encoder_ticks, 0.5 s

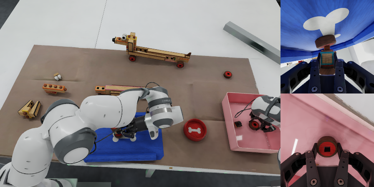R joints 12 1 -45 -142 0 141 31, 405 -648 23, 0 0 -100, -88 -47 1, 51. L joints -42 37 -23 -95 30 67 29, 315 112 53, -14 88 -45, -96 0 29, 31. Camera 0 -1 975, 51 1 -86, 6 -100 2
2189,2054,1539,436,2051,3649,2404,51,1565,2465,1790,964,2391,2806,2379,31

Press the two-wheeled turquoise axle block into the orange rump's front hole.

2189,2054,1539,436,2051,3649,2404,12,1526,2490,1806,978,2420,2777,2314,0
